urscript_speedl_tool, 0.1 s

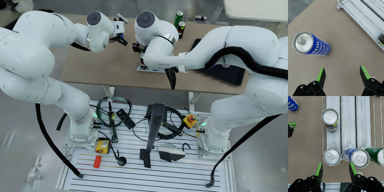R 19 736 627, 3 94 35, 100 0 -8, 61. L -150 808 796, 21 86 46, 78 14 -61, 84. Camera 907, 1 90 43, 100 -1 0

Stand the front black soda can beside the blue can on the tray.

speedl(in_tool([0.002, -0.016, 0.004, 0.00, 0.00, 0.00]), a=5) # right
rq_move(68) # right
speedl(in_tool([0.000, 0.000, 0.000, 0.00, 0.00, 0.00]), a=5) # left
rq_move(0) # left
